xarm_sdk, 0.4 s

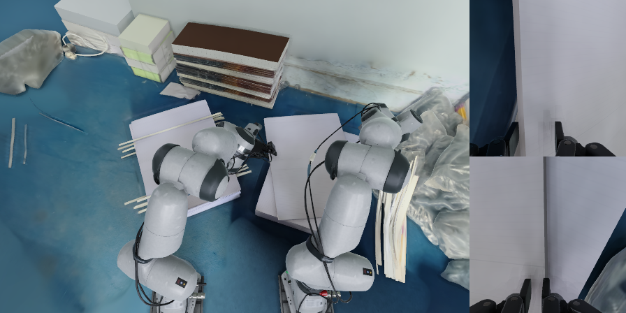R 523 -551 76, -2 36 -93, 4 -93 -36, 16. L 550 -160 68, 2 -71 -71, 2 -71 71, 41. Camera -86 21 1237, 47 0 -88, -1 -100 -1
right.set_servo_cartesian([522.8, -550.7, 76.4, -158.7, 0.5, 2.5])
right.set_gripper_position(152)
left.set_servo_cartesian([550.1, -160.2, 67.9, 135.1, -0.3, 1.6])
left.set_gripper_position(391)

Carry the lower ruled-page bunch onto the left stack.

right.set_servo_cartesian([520.6, -524.7, 68.2, -157.8, 1.0, 1.5])
right.set_gripper_position(151)
left.set_servo_cartesian([550.0, -160.2, 67.8, 135.0, -0.2, 1.6])
left.set_gripper_position(389)
